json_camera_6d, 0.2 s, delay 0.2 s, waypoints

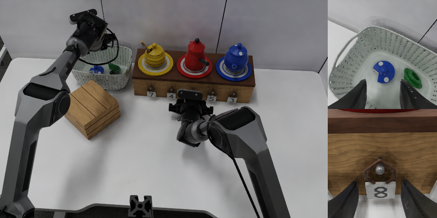R 94 -39 1115, 9 -53 84, 100 8 -6, 46. L -236 -203 1073, -21 8 97, 93 -29 23, 34. Camera 891, 0 -61 -79
{"right": {"position": [0.094, -0.039, 1.115], "rotation": [0.034, -0.844, -0.535, 0.995, 0.077, -0.057], "gripper": 0.046}, "left": {"position": [-0.236, -0.203, 1.073], "rotation": [-0.302, -0.953, 0.014, 0.929, -0.291, 0.229], "gripper": 0.034}}

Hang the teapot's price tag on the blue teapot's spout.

{"right": {"position": [0.095, -0.039, 1.114], "rotation": [0.034, -0.844, -0.535, 0.996, 0.075, -0.055], "gripper": 0.042}, "left": {"position": [-0.237, -0.203, 1.072], "rotation": [-0.302, -0.953, 0.014, 0.929, -0.291, 0.228], "gripper": 0.034}}
